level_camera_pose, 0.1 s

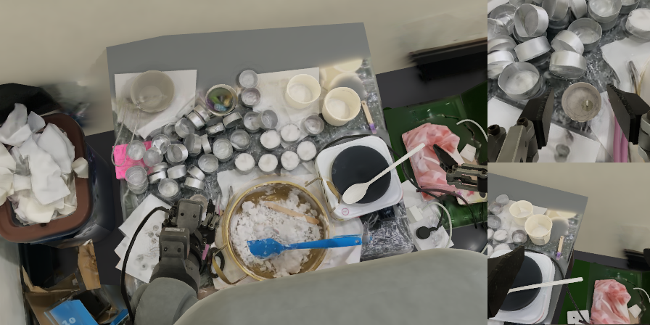R 341 824 250, -31 61 73, 92 -1 40, 100. L -89 1028 177, 6 76 64, 99 0 -10, 47. Camera 1059, 0 97 24, 100 0 0
R585706313469561573592499540100 L478757294506576564599500490047

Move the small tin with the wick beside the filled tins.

L478760294506577564599500490048
